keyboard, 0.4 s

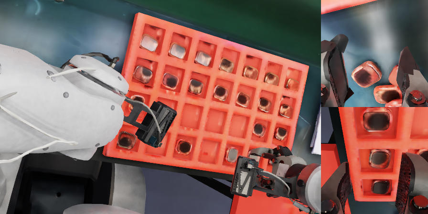R 485 601 -189, 0 100 0, 23 0 97, 39. L 162 634 -45, 34 94 -3, -47 14 -87, 40. Camera 709, 40 91 -9, 92 -40 0

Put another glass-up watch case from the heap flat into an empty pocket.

R> x1 L> a75 f8 w12 e12 l14 x1
